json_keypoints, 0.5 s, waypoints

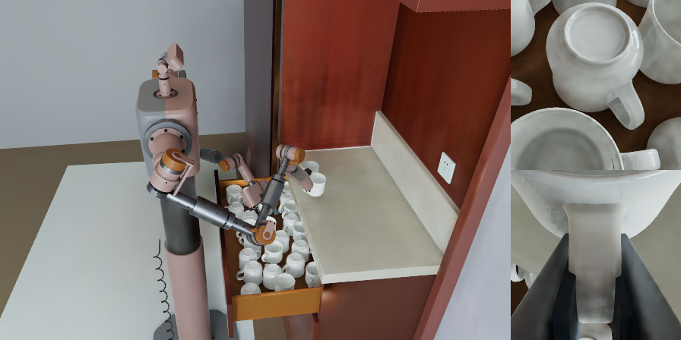R 535 -84 314, 45 30 -84, 45 -89 -8, 9. L 391 -41 141, 41 -57 -72, -75 -65 9, 78. Camera 111 -1554 1440, 12 82 -56, 99 -14 0
{"right": {"points": [481.3, -120.0, 415.4, 528.1, -71.1, 315.2, 541.3, -96.8, 313.0]}, "left": {"points": [342.0, 27.3, 226.6, 353.7, -72.9, 145.2, 427.5, -9.0, 136.2]}}

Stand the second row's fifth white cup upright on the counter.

{"right": {"points": [487.0, -119.1, 400.1, 539.7, -76.3, 300.6, 549.3, -93.9, 300.1]}, "left": {"points": [341.4, 21.7, 225.6, 354.2, -75.5, 140.8, 428.3, -11.7, 135.4]}}
